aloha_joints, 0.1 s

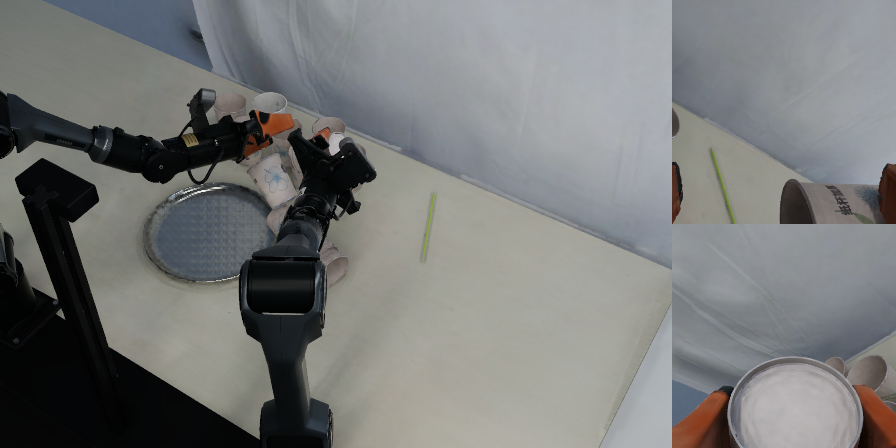R joints 22 85 -45 19 -29 36, 409 -100 271, 93 34 -16, 10 -63 -77, 56. L joints -41 96 -54 -22 -31 -33, 401 16 264, 87 -47 -13, -20 -59 78, 96. Camera -496 -666 1215, 59 36 -72, 53 -85 0
[-0.710, 1.680, -0.935, -0.383, -0.541, -0.575, 0.96, 0.381, 1.488, -0.781, 0.324, -0.509, 0.633, 0.56]

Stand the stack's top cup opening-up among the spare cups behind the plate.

[-0.765, 1.669, -0.859, -0.388, -0.679, -0.789, 0.96, 0.412, 1.551, -0.815, 0.363, -0.580, 0.815, 0.49]
